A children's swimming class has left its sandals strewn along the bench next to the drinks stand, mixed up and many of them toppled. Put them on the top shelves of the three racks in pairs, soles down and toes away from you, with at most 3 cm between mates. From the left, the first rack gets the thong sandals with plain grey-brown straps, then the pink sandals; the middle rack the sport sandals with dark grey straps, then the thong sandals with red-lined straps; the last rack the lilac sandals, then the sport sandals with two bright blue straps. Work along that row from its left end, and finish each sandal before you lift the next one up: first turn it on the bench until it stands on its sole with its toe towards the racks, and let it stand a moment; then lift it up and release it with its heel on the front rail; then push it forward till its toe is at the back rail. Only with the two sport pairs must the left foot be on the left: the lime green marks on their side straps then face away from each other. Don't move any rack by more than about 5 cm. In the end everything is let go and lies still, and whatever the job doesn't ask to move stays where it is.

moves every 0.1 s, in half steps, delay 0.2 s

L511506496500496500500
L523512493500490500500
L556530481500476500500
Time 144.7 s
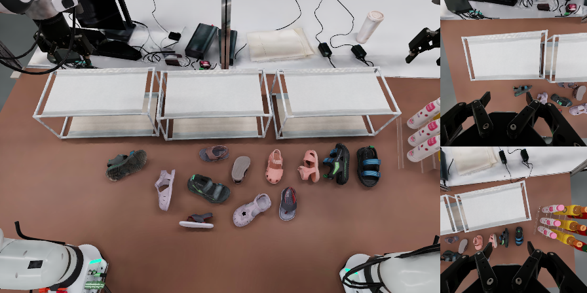C562 R655632390500600506599501488086e637588273 L379645405494600496600506497085e374588291

L587546473501464498500
L623564461503452497500
L645574451503442497500
L652576439503436497500
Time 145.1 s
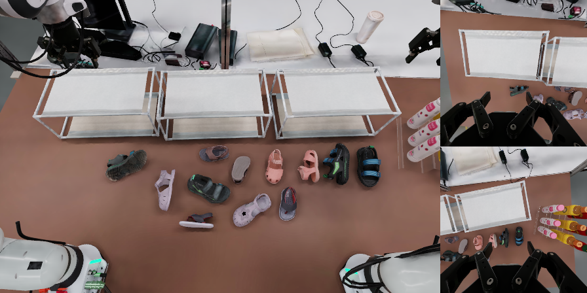C562 R655632390500600506599501488086e637588273 L389651404494600494599506512085e376588290

L653576433506434496500
L649574431506434496500
L647574432506432496500
L644572433506432496500
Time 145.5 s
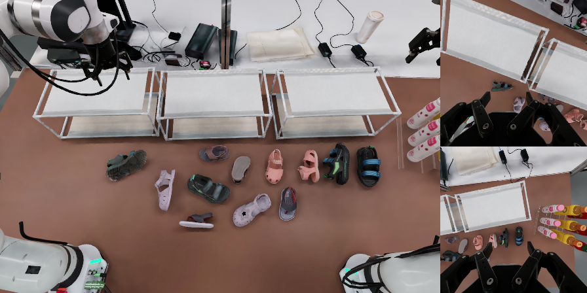C562 R655632390500600506599501488086e637588273 L414664397497600494590506544085e380588288

L645574436505432498500
L644574437503432497500
L647574441503432497500
L649578446504432495500
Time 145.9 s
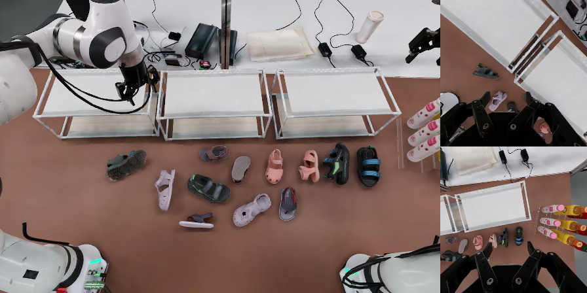C562 R655632390500600506599501488086e637588273 L437675388498600496570505572085e384588286

L651582451503432497500
L652584454503432497500
L651584456503432499500
L649584461504434502500
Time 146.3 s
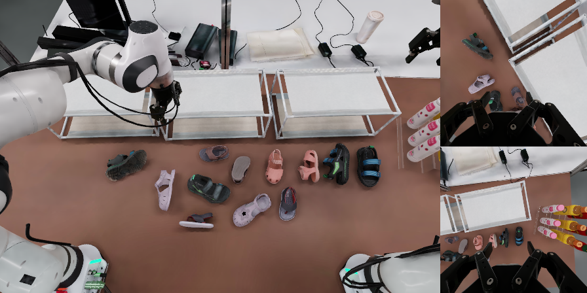C562 R655632390500600506599501488086e637588273 L460687379500600497540503591085e390590287

L646580467505436502500
L633574476505444502500
L620570486505450502500
L589564498504462502500
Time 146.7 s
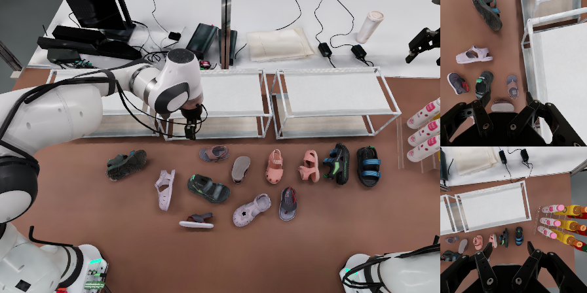C562 R655632390500600506599501488086e637588273 L482700370501600498508502600085e399595292

L565560507504470502500
L537548516504482502500
L519538522506490501500
L508524521506494501500
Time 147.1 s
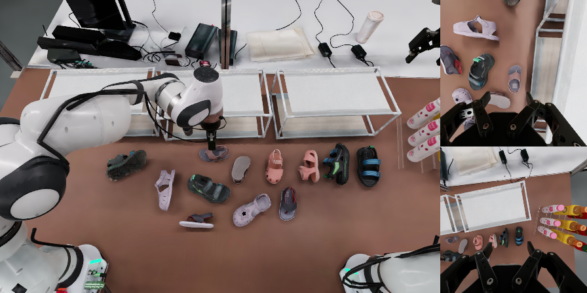C562 R655632390500600506599501488086e637588273 L494711367500600497492503600085e406600295

L505512518506496501500
L504504515
L503500512
L503498512
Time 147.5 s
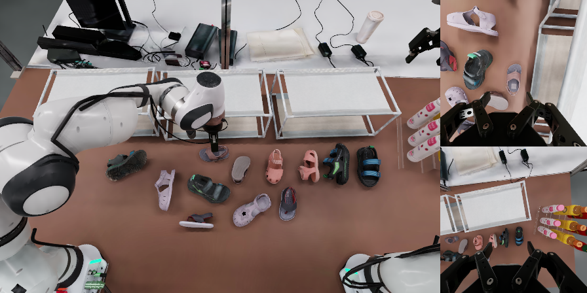C562 R655632390500600506599501488086e637588273 L494714368501600498490502599085e408603297

L503498512
L503498512
L503498512
L505498509
L504498506
L503500503
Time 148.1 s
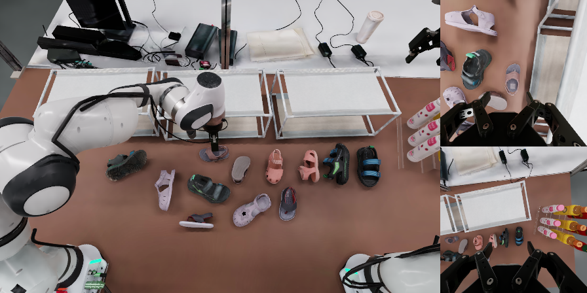C562 R655632390500600506599501488086e637588273 L494714369500600499489501599085e408603297

hold
hold
hold
hold
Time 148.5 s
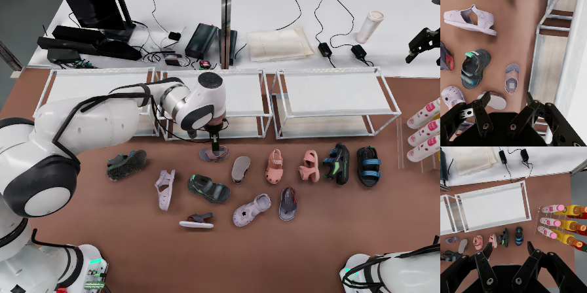C562 R655632390500600506599501488086e637588273 L495714369500600500489500599085e409603297

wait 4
L500508500500502500500
L502518501500506500500
L502544501500510500500
L503568499498514499500
L503592497498514499500
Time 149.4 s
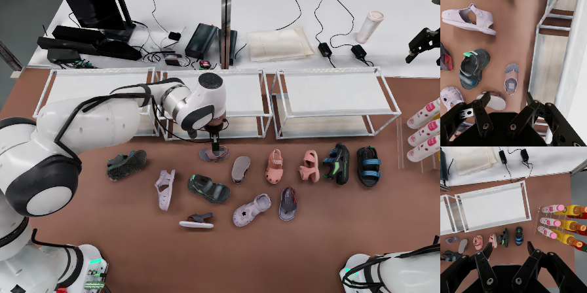C562 R655632390500600506599501488086e637588273 L495716370500600501490499599085e409604298

L502606496497512501500
L499612497497510501500
L497612497498508499500
L496600498500506500500
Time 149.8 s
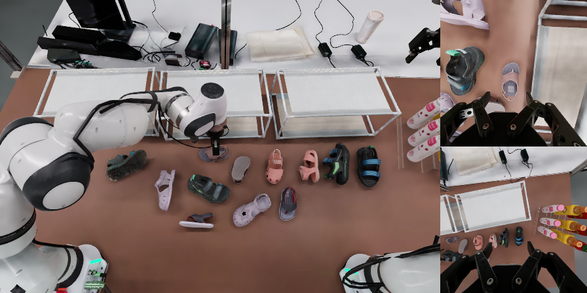C562 R655632390500600506599501488086e637588273 L496730370500600500494500600085e412609302

L496588498
L496566498
L498546499
L499526502
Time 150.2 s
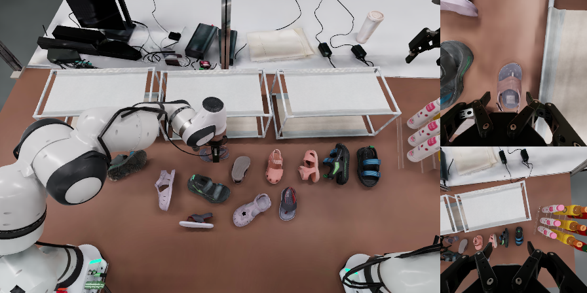C562 R655632390500600506599501488086e637588273 L495746369500600500495500600085e416616305

L498512504
L498504504
hold
hold
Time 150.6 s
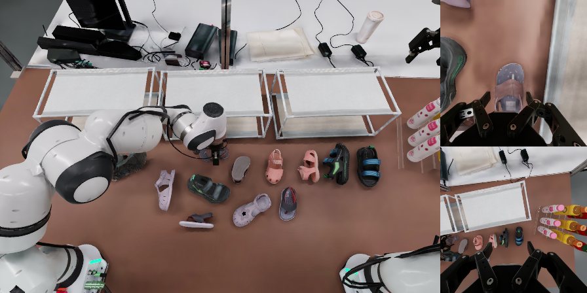C562 R655632390500600506599501488086e637588273 L495750369500600500495500600085e417618306

hold
L499498502500504500460
L499498502500504500460
L499498502500502500460
L498500499500502500460
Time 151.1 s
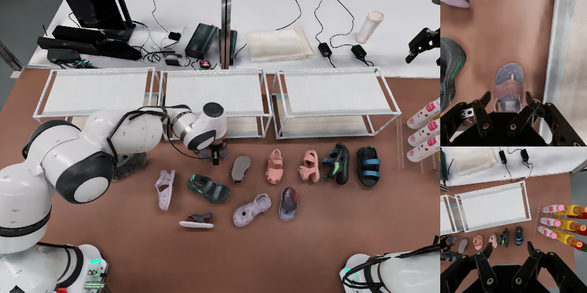C562 R655632390500600506599501488086e637588273 L495749369500600500496500600067e417618306

L496500498498500499460
L497500497498500499460
L497500497498500499460e505498494
Le505498494
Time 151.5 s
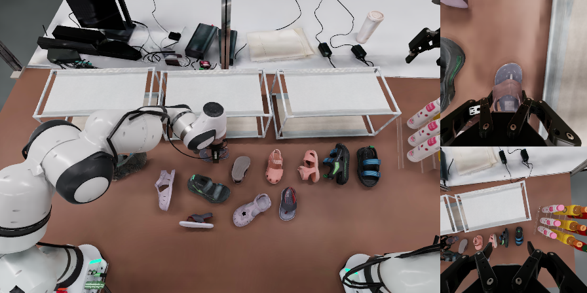C562 R655632390500600506599501488086e637588273 L495749370500600500496500600064e417618306

hold
L497500497
L498500495
L498496495
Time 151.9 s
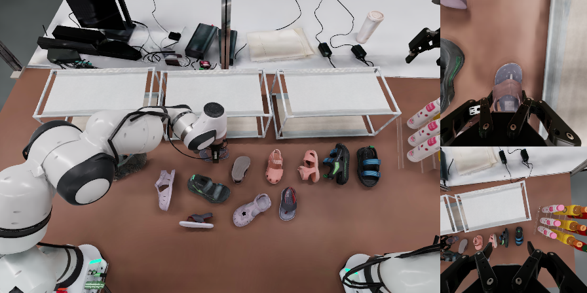C562 R655632390500600506599501488086e637588273 L495749370499600501498499600063e418618306

L497490497
L497478492
L497466488
L495462472498502499490
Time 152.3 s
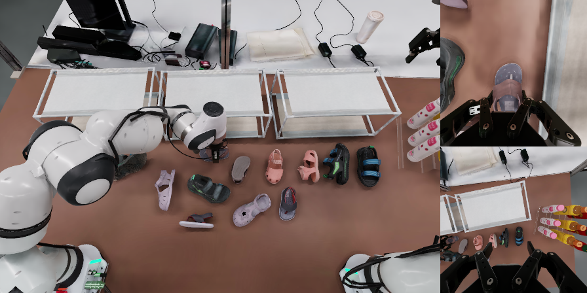C562 R655632390500600506599501488086e637588273 L495749370500600500496500600063e418618305

L490460454
L485466441497516501490
L480474432497528501490
L480478441497550501490
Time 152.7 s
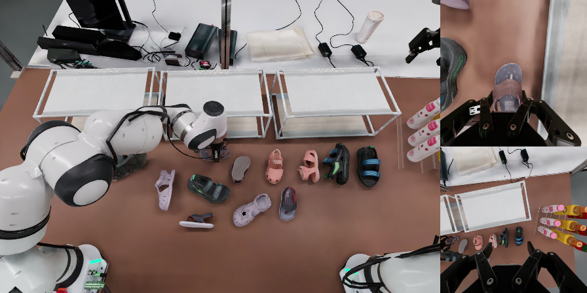C562 R655632390500600506599501488086e637588273 L496746368500600501499499600063e417616304

L482482452498566499490
L483484464498578499490
L484484473500584500490
L484484477501586498490
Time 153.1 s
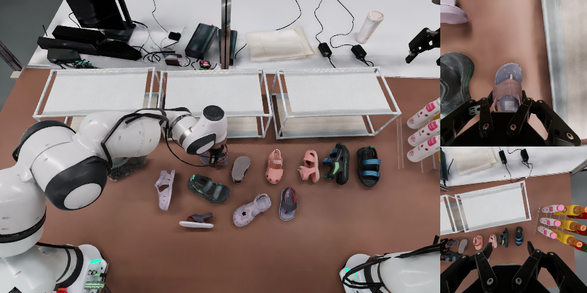C562 R655632390500600506599501488086e637588273 L496746362499600499528501596063e416614303

L484484477501586498490
L485482476501588498490
L485482476500588500490
L486482476500588500490
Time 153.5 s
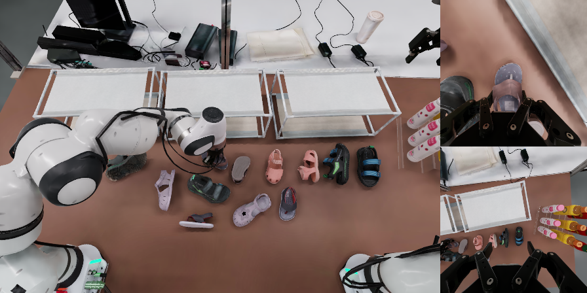C562 R655632390500600506599501488086e637588273 L495746361500600499567501574063e414613304

L486480476500588500490
L486482476500586500490
L484484477500584500490
L483490479501570503490e478484501
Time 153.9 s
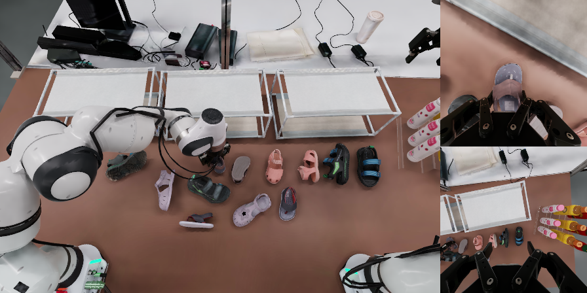C562 R655632390500600506599501488086e637588273 L495746359501600499593500537063e411613306

L485496480501556503490e484488502
L486504483501536503490
L489508484501522503490
L493508486500512500490
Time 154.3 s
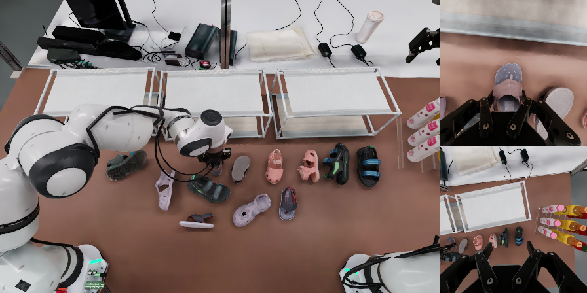C562 R655632390500600506599501488086e637588273 L494747358500600499600500507063e410613307

L496508489500506500490
L498504490
L499500493
L500496496501502498522
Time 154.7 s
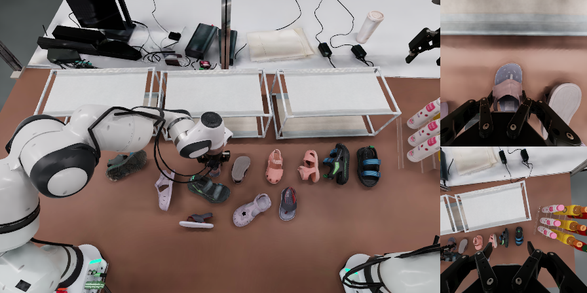C562 R655632390500600506599501488086e637588273 L493749357499600499600501503063e410613307

L502494496501502498522
L502492496501502498522
L500492496501502498516
L498494495
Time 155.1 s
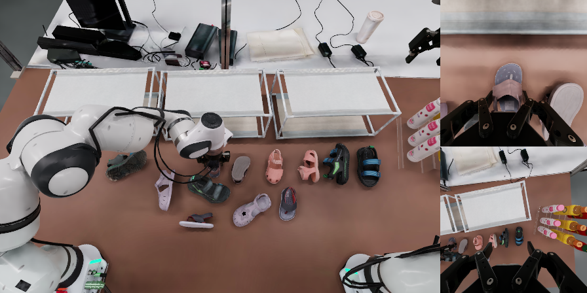C562 R655632390500600506599501488086e637588273 L493749357499600499600501503082e410613308

L495498496
L495498496
L497498497
L499498497
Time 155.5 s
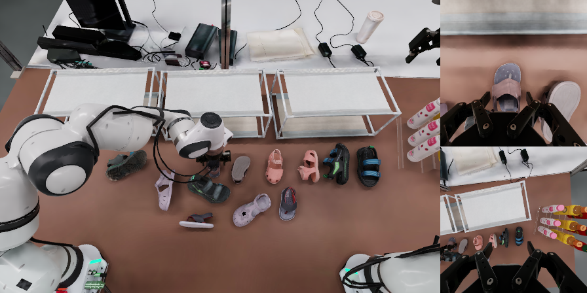C562 R655632390500600506599501488086e637588273 L493748357500600499600500502085e409613308

L499496497
hold
L498496499
L497496501
